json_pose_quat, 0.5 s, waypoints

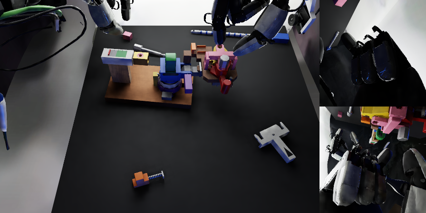R 476 -78 145, -59 64 -50, -73 -68 -2, 20, tips 40 95 67, 43 49 71, 23 74 4, 38 72 -10, 49 71 -26. L 635 120 76, -24 -68 -69, 93 -36 3, 29, tips 34 -100 74, 34 -44 76, 17 -76 7, 31 -76 -4, 42 -80 -24. Camera 138 46 463, 56 0 -83, -4 -100 -3
{"right": {"position": [0.476, -0.078, 0.145], "rotation": [0.205, -0.797, 0.341, 0.455], "gripper": 0.020, "thumb": [0.040, 0.095, 0.067], "index": [0.043, 0.049, 0.071], "middle": [0.023, 0.074, 0.004], "ring": [0.038, 0.072, -0.010], "little": [0.049, 0.071, -0.026]}, "left": {"position": [0.635, 0.120, 0.076], "rotation": [0.235, 0.760, 0.516, -0.317], "gripper": 0.029, "thumb": [0.034, -0.100, 0.074], "index": [0.034, -0.044, 0.076], "middle": [0.017, -0.076, 0.007], "ring": [0.031, -0.076, -0.004], "little": [0.042, -0.080, -0.024]}}

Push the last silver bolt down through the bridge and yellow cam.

{"right": {"gripper": 0.026, "index": [0.043, 0.050, 0.071], "middle": [0.023, 0.074, 0.005]}, "left": {"position": [0.637, 0.122, 0.046], "rotation": [0.197, 0.777, 0.524, -0.288], "gripper": 0.034, "index": [0.034, -0.045, 0.076]}}
